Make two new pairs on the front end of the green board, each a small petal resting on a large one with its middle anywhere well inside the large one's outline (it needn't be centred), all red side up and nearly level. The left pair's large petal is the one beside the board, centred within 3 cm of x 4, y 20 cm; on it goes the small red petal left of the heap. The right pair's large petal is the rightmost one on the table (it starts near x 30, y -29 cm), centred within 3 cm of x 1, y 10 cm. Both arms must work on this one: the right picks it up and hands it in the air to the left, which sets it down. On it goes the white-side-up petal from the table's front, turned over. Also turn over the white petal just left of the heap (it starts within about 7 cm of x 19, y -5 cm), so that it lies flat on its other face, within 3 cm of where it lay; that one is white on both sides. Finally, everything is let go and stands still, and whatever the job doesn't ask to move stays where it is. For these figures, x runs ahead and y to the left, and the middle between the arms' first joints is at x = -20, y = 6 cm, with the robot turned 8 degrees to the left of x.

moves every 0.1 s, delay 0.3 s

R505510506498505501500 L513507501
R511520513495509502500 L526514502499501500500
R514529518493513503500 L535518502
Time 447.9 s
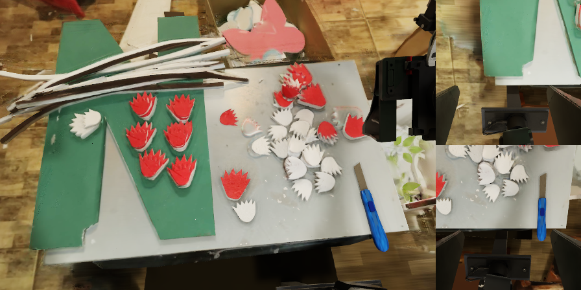C568 R567597304493588548599502510087 L408598292498588547600498509087

R518533519492515504500 L537516501500500500500
R518532517492517503500 L536514500
R518530517493517503500 L535514501501497501500
R518530517493517503500 L534515501501497501500
R519531517493518503500 L534516501501497501500
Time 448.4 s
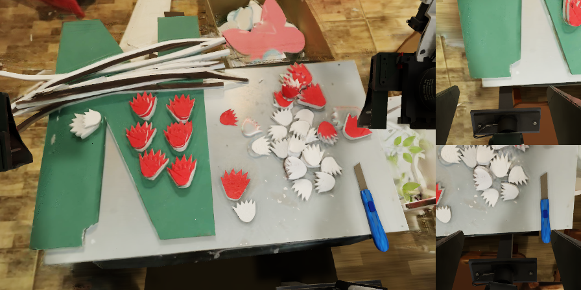C568 R570606310495591542600505500087 L420606294501590543600497503087

R518531516493517503500 L533515502502497500500
R518531516492517503500 L534515502502497500500
R519531517492518503500 L534516503501497500500
R519530518493518503500 L534518503500497500500
R520527520495518502500 L535521505499497501500
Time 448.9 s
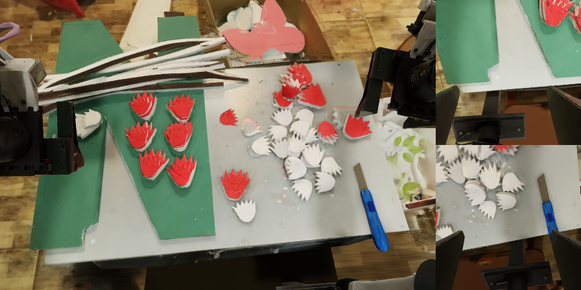C568 R576619318499595532598507480087 L436614295502591542600498500087

R520523522496518502500 L536523505499497501500
R521522523497518502500 L535523505499497501500
R521523523496518502500 L535522504
R521524523496518501500 L535522505499498501500
R520524522496517501500 L536522505
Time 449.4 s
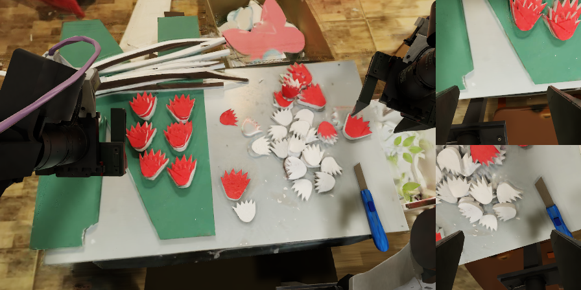C568 R582633324500598519591507460087 L451622297502591541600498498087

R520525521495517501500 L536523505499498501500
R521525520495517502500 L537521505500499501500
R521525519495518502500 L537519506
R518525517495516501500 L539516508502499499500
R517525516496515501500 L541514510502499499500
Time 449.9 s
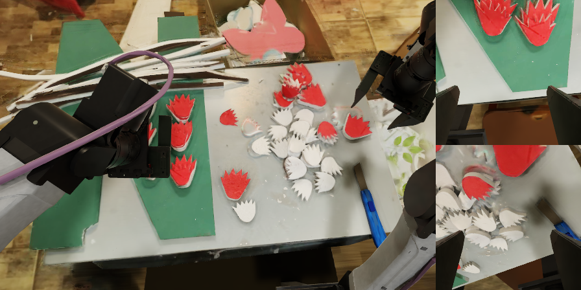C568 R588645333500599510582506443087 L467632298502593537600499497087

R515524514496513500500 L541512511502499498500
R512524510497510500500 L542512511502499498500
R510523506499508499500 L542512510503499498500
R508522504500506499500 L543512510503500498500
R507515501499504499500 L543513509503500498500
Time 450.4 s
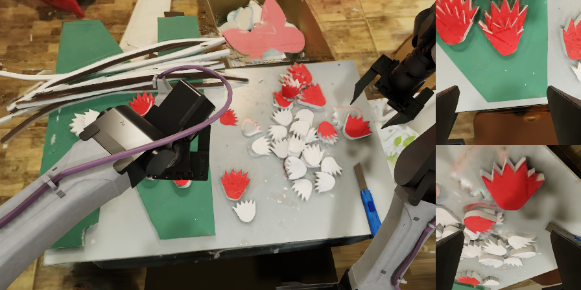C568 R593657339499600502571502430087 L481642299501594534600501495087

R505510497498503500500 L544514510502500498500
R505507497498503500500 L543515510
R505506497499503500500 L539516509
R505506498 L533515507502500499500
R505506497 L529512507
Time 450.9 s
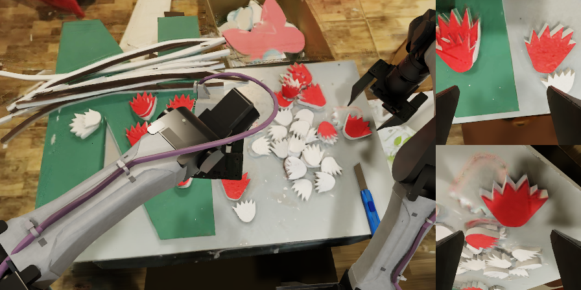C568 R593662341499600502569502427087 L497650302502595533600501493087

R505505498 L525508507503500498500
R505505498 L518508506503499498500
R505504499 L514507506503499498500
R504504499 L510507506503499498500
R503503499 L509507504503500499500
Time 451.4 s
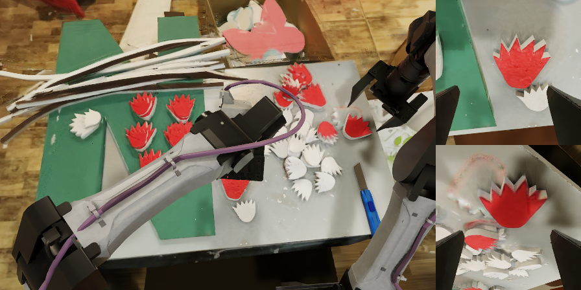C568 R594663341499600501568502427087 L507658303502595531600501492087

R503504499 L507509503
R503504499 L505512501
R503504499 L503515500
R503504499 L502514499
R503504499 L501511498
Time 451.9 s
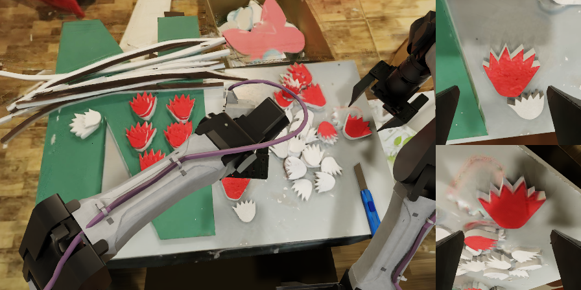C568 R594663341499600502568502426087 L510660305504594533600498493087

R502503499 L501509499
R501503498 L501507499
R500503499 L501507499
L501507499
L501507499
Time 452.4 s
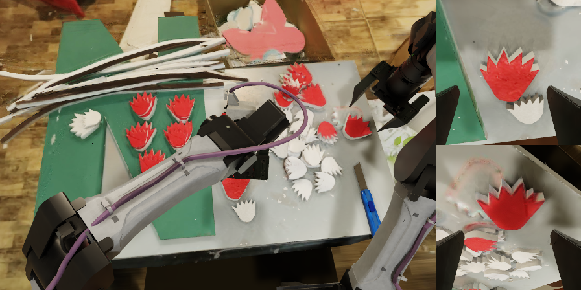C568 R595663341499600502567502426087 L510662305504594533600498493087

L501507499
L501507499
L500504499
hold
hold
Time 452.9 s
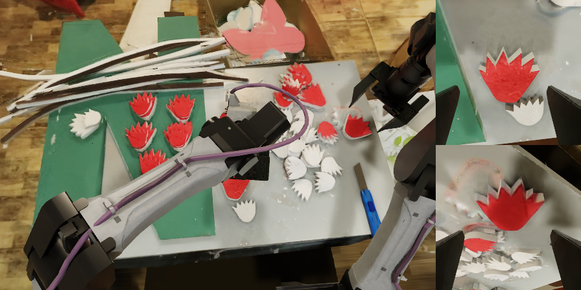C568 R595664340499600501567502426087 L510663305504594534600499492087

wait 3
R502506500497501499500 L503506500501500498500
R505513501495502499500 L505513500502501496500
R505516502496502499500 L502515498501501497500
R504512503 L500512497
R503501504 L501503498
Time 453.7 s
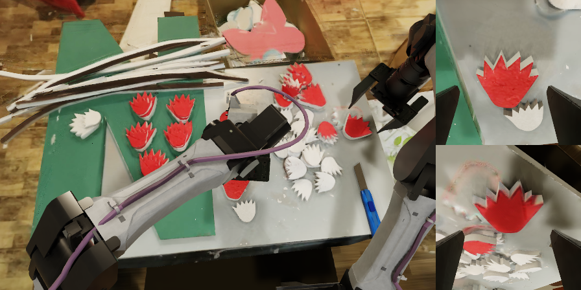C568 R595667340499600498566499425087 L512666305505593536600498493087

R502501503 L502502499
R501504502 L502503499
R501506500 L501505499
R500503500 L501503499
R500504499 L501504498
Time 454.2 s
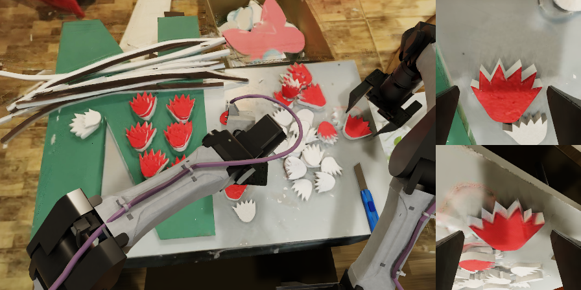C568 R596671341500600496565497424087 L511671305505593536600497492087

R500505500 L501505499
R500507499 L500508498
R500506500 L500508498
R500503499 L500506498
L501504498
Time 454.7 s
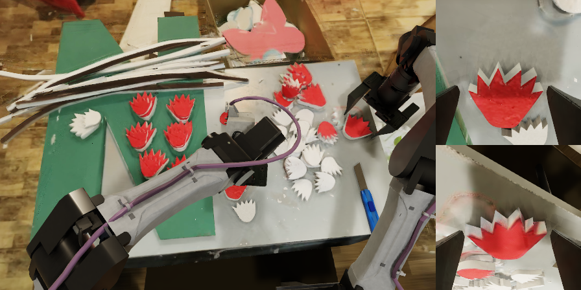C568 R596674341500600496565497424087 L511673305506593537600496492087

L501502499
L501502499
L501502499
L501502499
L501502499
L501501499
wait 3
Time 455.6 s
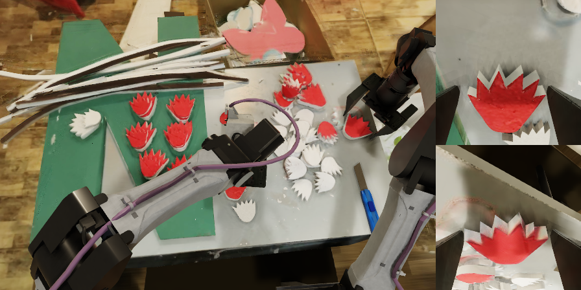C568 R596675341500600496565497424087 L511675305506593536600497492087

hold
R500500500500500500494 L501500499499500499494
R500500500500500500494 L501500499499500499494
R501500499499500500487 L501500499499500499487
R501500499499499499487 L501500500499500500487
R502500499499499499487 L500500500500500500487
R501500499499499499487 L500499501500500500487
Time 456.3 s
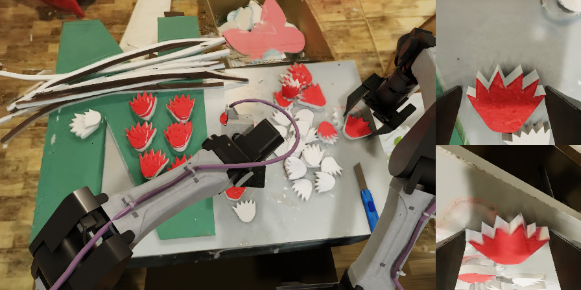C568 R595676341499600497565498424080 L511675304506593536600496492080

R501499499499499499487 L500499500500500500487
R501499499499499500494 L500499500500500500487
R501499499499499499494 L500499501500500500494
R502500500500499499494 L500499500500500500494
R503485503500499499504 L502485502500501500494
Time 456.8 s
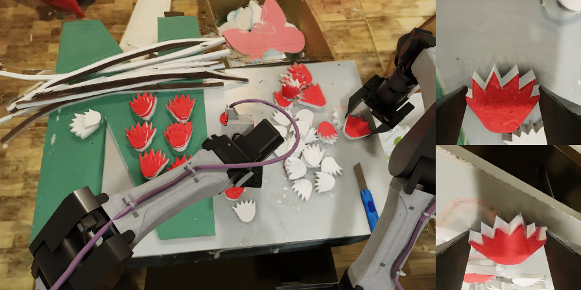C568 R595676341499600497565498424072 L511675304506593536600496492069

R503469504 L504470504500502500504
R500458507 L503458503501503499500
R497455510506498498500 L502452504502504498500
R484461500505496499500 L489455496502505498500
R474462494505495499500 L482453493504506496500
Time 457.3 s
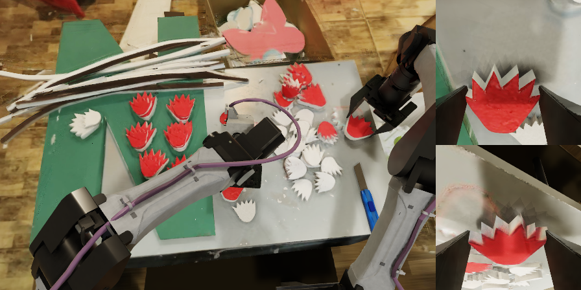C568 R595671339499600493565496424072 L510672303504594534600499492069

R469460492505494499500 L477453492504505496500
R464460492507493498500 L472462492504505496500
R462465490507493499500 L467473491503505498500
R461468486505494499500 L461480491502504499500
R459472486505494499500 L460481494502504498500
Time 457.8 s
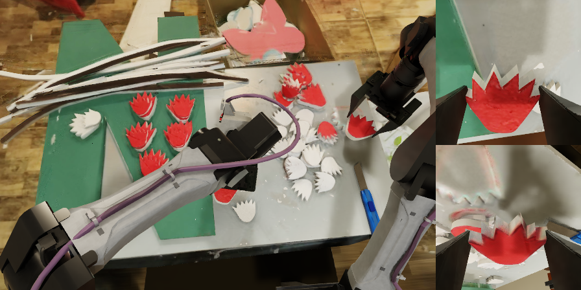C568 R590662335499600491567495426072 L505661299505594533599500486069

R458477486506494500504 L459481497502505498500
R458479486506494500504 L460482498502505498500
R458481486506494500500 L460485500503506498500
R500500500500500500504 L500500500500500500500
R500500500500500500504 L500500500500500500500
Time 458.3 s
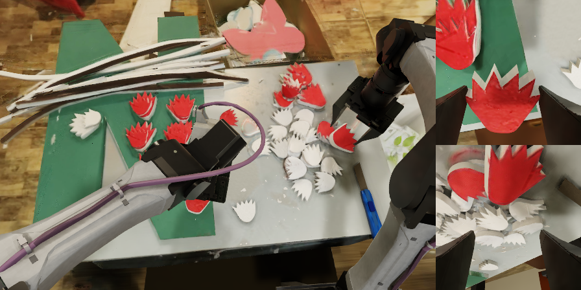C568 R575657326500600492573495432064 L490659294504595532598501482069

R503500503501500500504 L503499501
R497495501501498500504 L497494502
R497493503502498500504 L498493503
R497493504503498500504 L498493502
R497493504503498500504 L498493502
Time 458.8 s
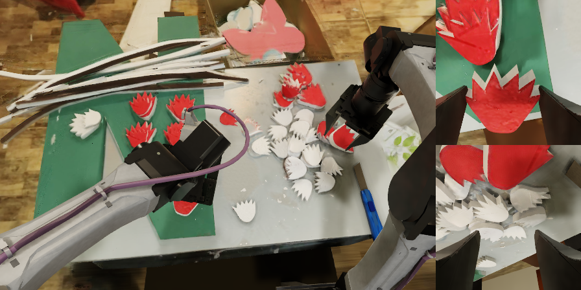C568 R572658322500600491574494433053 L485660293504595531598502480069

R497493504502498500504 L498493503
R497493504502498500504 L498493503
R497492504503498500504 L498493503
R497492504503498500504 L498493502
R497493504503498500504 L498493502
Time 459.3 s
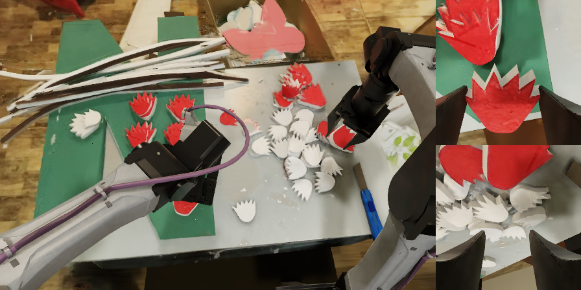C568 R572658322500600490574493433043 L485660293504595531598502480069

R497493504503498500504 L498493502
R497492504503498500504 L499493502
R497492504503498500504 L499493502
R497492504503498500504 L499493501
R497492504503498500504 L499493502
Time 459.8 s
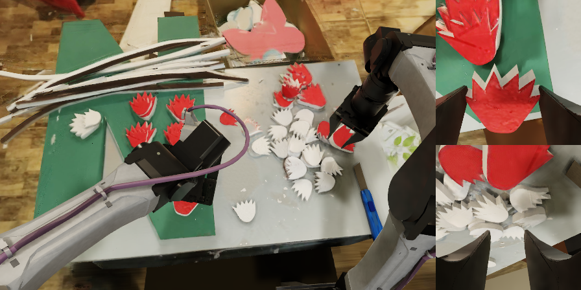C568 R572658322500600490574493433032 L485660293504595531598502480069

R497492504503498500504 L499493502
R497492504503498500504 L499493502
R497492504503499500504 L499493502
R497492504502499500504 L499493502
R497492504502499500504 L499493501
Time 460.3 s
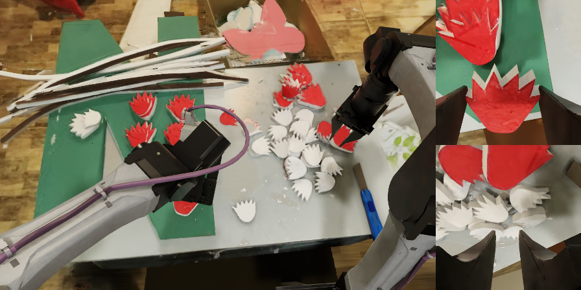C568 R572658322500600490574493433022 L485660293504595531598502480069

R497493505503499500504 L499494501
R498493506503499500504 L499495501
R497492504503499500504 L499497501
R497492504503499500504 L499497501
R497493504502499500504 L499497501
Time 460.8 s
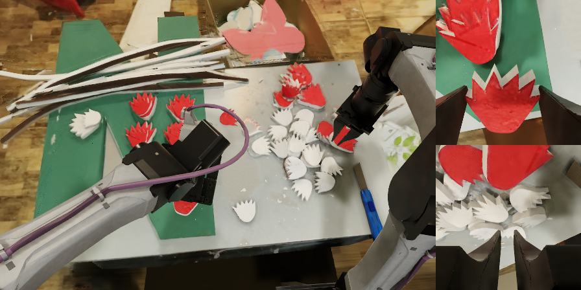C568 R572658322500600490574493433011 L485659293505595531598502480069

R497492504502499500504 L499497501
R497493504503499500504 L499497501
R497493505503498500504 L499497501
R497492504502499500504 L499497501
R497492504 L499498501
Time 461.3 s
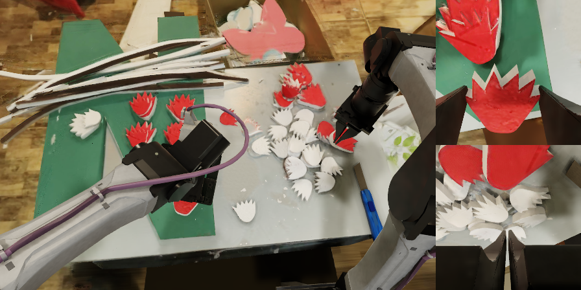C568 R572658322500600490574493433001 L485659293505595531598502480069

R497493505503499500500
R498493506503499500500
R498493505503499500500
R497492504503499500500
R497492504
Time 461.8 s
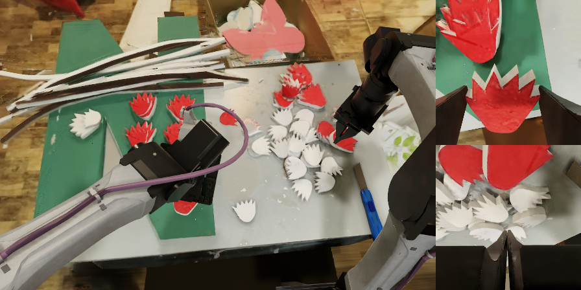C568 R572658322500600490574493433000 L485659293505595532598501480069

R503494505504504503500 L489490501501502500500
R509496507505510506500 L479479502501503500500
R510496508505512507500 L477475502501504500500
R514498507505517509500 L471485501501506500500
R514499508506519510500 L466498499500508500500
R511500506505516509500 L469505498498507501500
R511502504504518511540 L479514499498507500500
R512503505505520512540 L486522499499507499500
